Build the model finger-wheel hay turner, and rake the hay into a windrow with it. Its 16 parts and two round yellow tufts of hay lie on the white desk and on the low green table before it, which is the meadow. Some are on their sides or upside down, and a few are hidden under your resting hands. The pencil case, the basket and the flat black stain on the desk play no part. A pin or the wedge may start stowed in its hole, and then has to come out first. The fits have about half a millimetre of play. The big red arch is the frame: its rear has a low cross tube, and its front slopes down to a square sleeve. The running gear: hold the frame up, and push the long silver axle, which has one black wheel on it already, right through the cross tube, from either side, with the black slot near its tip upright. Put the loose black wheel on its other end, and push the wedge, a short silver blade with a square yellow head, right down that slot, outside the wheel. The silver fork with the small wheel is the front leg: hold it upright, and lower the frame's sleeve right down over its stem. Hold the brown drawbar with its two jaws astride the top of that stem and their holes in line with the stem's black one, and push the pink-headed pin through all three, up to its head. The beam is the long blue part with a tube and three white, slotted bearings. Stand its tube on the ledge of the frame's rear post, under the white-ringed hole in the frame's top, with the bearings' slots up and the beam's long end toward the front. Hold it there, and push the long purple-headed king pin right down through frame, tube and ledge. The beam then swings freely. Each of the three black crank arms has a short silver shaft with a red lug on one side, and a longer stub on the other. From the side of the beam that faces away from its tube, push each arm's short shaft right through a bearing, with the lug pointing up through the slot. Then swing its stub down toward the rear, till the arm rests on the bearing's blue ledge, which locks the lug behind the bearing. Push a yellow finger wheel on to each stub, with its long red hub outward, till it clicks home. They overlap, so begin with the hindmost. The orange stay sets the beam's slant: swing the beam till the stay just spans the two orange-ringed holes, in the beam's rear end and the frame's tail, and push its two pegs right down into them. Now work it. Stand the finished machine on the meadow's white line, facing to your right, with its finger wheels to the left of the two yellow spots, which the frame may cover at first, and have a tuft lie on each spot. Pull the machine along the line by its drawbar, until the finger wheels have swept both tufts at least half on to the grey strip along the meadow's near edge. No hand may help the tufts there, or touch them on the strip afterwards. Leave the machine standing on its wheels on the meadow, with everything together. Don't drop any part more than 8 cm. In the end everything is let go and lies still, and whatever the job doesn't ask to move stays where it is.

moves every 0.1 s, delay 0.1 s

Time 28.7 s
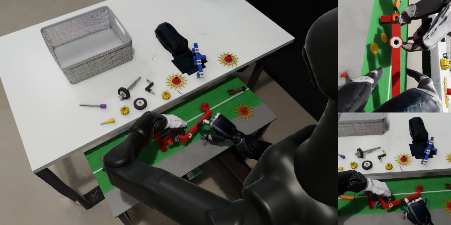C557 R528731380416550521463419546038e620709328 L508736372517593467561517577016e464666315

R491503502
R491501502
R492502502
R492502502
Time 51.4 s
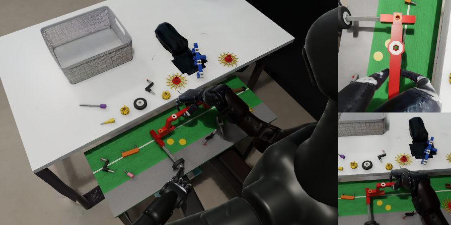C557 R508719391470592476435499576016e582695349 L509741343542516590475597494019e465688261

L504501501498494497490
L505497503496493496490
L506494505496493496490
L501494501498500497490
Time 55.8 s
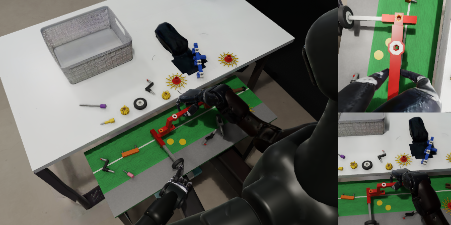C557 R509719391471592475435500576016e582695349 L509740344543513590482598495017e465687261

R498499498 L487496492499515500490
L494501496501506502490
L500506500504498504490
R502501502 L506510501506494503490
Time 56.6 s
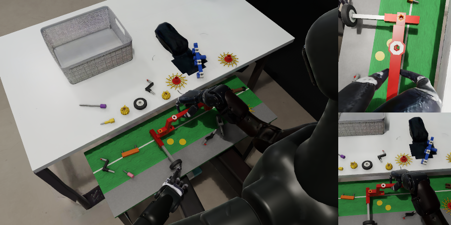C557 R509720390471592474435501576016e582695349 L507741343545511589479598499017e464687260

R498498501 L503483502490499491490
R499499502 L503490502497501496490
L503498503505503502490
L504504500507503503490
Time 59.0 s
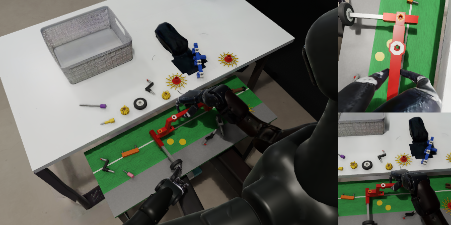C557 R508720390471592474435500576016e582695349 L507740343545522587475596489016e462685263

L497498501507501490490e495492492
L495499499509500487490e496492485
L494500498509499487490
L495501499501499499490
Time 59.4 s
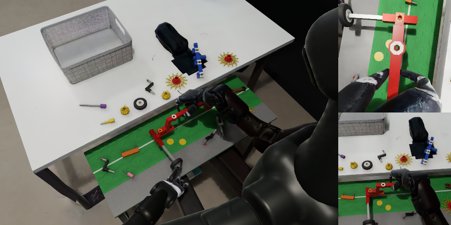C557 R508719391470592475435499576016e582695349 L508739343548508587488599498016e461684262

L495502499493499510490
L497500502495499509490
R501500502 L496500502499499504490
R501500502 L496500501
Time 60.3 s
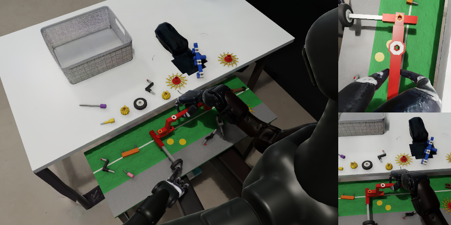C557 R508719390471592474435500576016e582695349 L508739343547514587482598494016e461684262

L496500501
L497500501
L497501500
L497501500
L498501500
hold
L499499500500501500490
L498499499500502500490
hold
L500500500
L503501499
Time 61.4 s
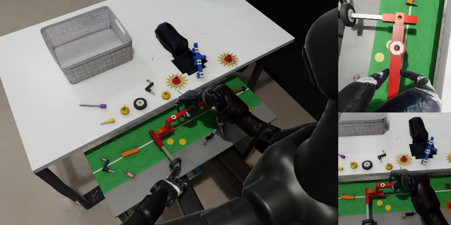C557 R508719390470592474434500575016e582695349 L506739344548514587481598495016e461683262

L503501498
L503501498
L503501498
L503501498
L503501498
L502500499
L502500499
hold
L501500499
L501500499
hold
L500499500
L498498501
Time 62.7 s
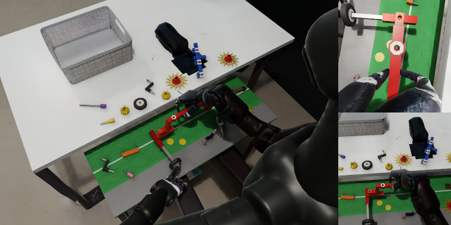C557 R508719390471592474434500575016e582695349 L506739344548514587481598495016e461683262

L498499502
L498500504
L498500504
L497500503
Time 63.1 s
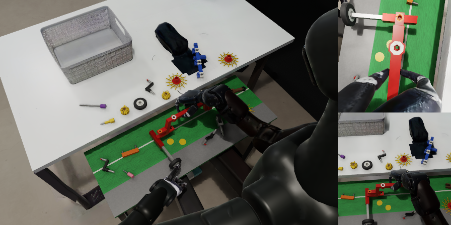C557 R508719390471592474434500576016e582695349 L506739344549514586481598494016e460683263

L498500502
L498500502
L498500501
L498500501
L498500501
hold
L499500501500500501514
L499500500500500501509
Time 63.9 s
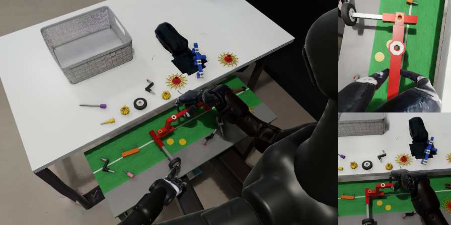C557 R508719390471592474434500576016e582695349 L506739344549514586481598495016e460683263

hold
hold
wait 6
L497500505
L494500509
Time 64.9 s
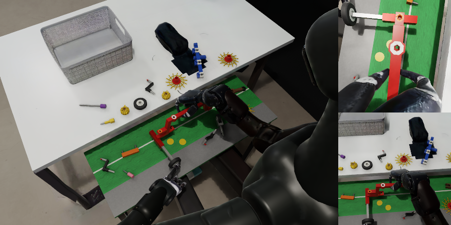C557 R508719390471592474435500576016e582695349 L505739344549514586480598495018e460683264

L492499513
L492499514
L492499514
L492498514
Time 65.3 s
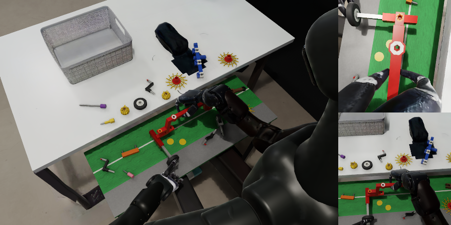C557 R508719390470592475435500576016e582695349 L502739349548515586480598495018e459682267

L492498514
L492499513
L492499513
L493499513e495493514
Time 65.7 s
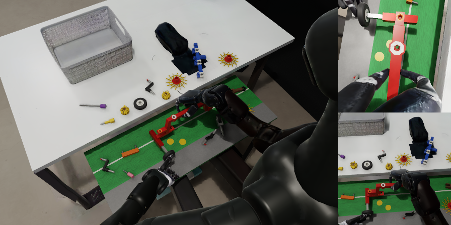C557 R508720390471592474435500576016e582695349 L499739353548515587480598495018e459681270

L493499512e495492514
L494499511
L494499509
L498499505
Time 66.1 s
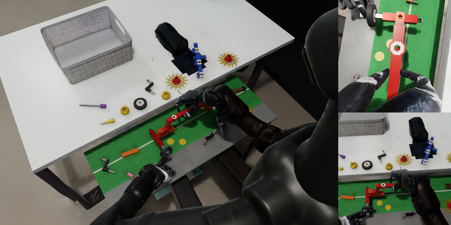C557 R508720390471592475435500576016e582695349 L496739357548515586480598495018e457679274

L499499505
L498500506e496493509
L497499507e496492511
L496499506
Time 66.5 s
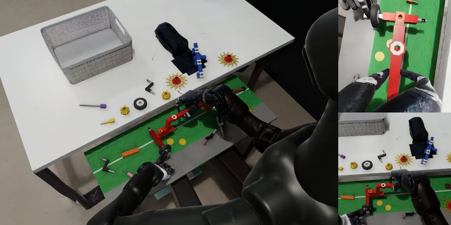C557 R508720390471592475435500576016e582695349 L495739359549515586480598494018e457678276

L498499505
L500499502
hold
hold
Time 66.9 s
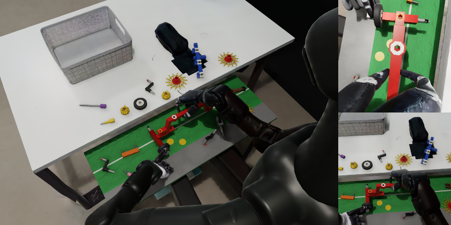C557 R508720390471592474435500576016e582695349 L494739360548515586479598495018e456677277

L497499493
L493497487
L491496482
L490497480501501500500
L494488478510505505500
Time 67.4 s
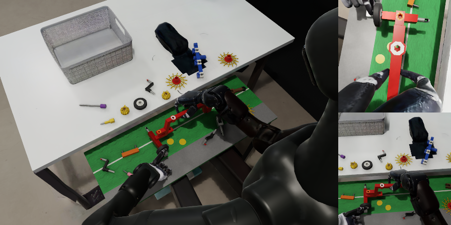C557 R507719389470592473434500575016e581695348 L492737357549513586480598497018e454675273

R502501502 L497480477519508510500
R502501502 L500478479522509511500
L502480482522510512500
L502482488522511512506
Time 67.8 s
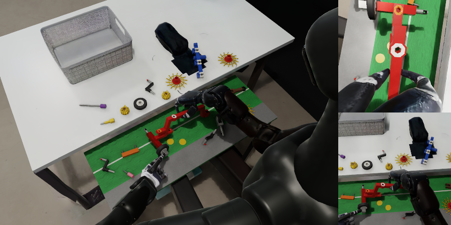C557 R508720389471592474434501575016e582695348 L491728351559497581467590527018e453672263

R498498498 L500486490521511513506
R497497498 L498491492520512514509
R497497498 L498492495519512515509
R498498499 L497493499518512516512
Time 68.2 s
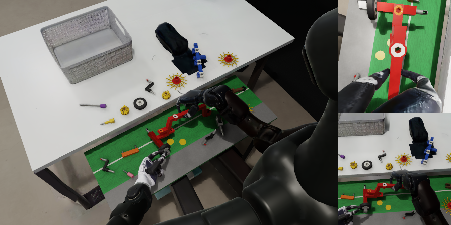C557 R509720390472592474435501576016e582695349 L492718350575485565459566563023e454672259

R498498499 L498493501518513517510e507512497
R499498500 L498494504517514518513e509515499
L496495507517513518511
Re497500496 L497497508516513519514
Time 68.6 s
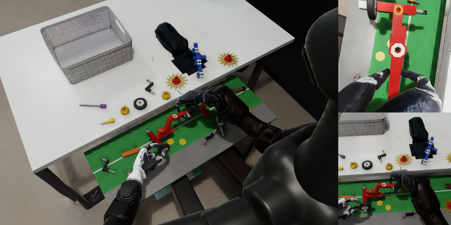C557 R509720390471592474434501576016e582695349 L491714351590491543462535586036e455675259

Re497500496 L497496510515513520511
R499501498 L496493514514513522514e503508514
R500502499 L496494515513513523511e504509514
R506503498502498504490 L495494517512511523514
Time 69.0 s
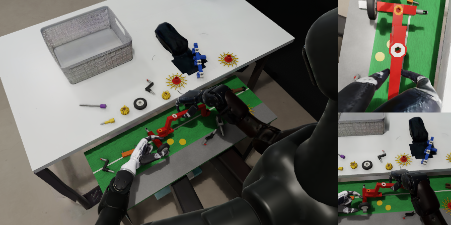C557 R508720390471592474434501576016e582696347 L491711355596517522478501597052e455676266

R511503496504495507490 L496496517510512524511
R517507495505495508490 L496492520510512525512
R521511497505496507490 L496492522509511527510e498496521
R523512497505496507490 L496493522507509528511e498496519
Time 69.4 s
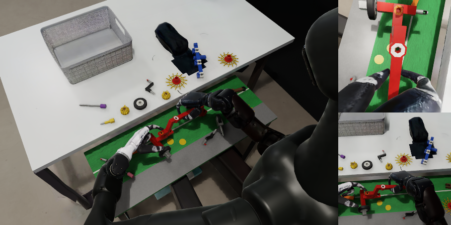C557 R510719387462590477429488570016e587699345 L490711360588546510497484599064e454674273

R522511497506496507490 L496493523506507527509
R522511496506496507490e537512495 L496494523505507528509
R522512496505496507490e537510496 L495494524504506529507
R524513499505496506490 L495496524503504529506
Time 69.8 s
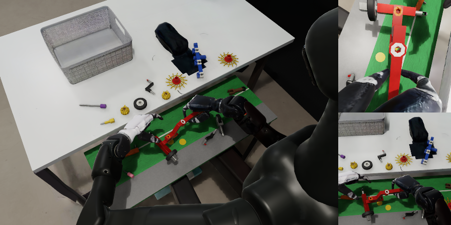C557 R515720384452586481427473563016e599704342 L487709369563577507515479596074e453670280

R524513500505497506490 L495497524502502530505
R523513498505496507490 L496497526501500530500
R522512497506496507490 L496496528501498529500
R522514497505496506490e538501504 L495497530500496529500
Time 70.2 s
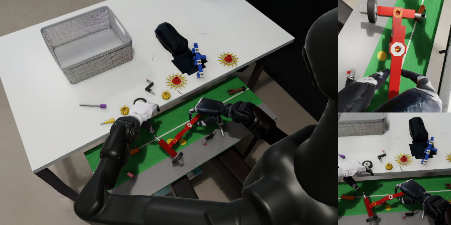C557 R520722383443580484427459554016e610706340 L483709379523597508524486596077e452665290

R522514497505496506490e539498509 L494498531500494528500
R525514502506496505490 L492500533499491527500
R525512504506496506490 L490501534499489527500e526508544
R522512500506495507490 L488505536498488526500e533513545
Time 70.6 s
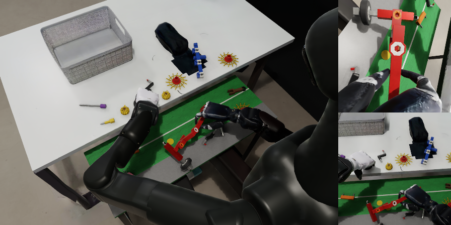C557 R526724380435574486429446545016e621706341 L476708391480598508517495598077e456662305

R520511498506495507490e530492513 L488510536498486523500
R519512497505496506490e529490517 L489516524498490515500
R522511504506496504490 L490519514498495508500
R517508509504499501490 L491515505498497504500e512516503
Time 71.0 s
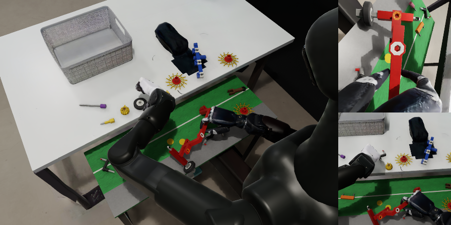C557 R532727377426565485435433535016e630704344 L471711404452588502503500600077e468665320

R509506506 L495508500e507514499
R504504503 L502508497
R502503501 L501507496
R502503501 L500505497
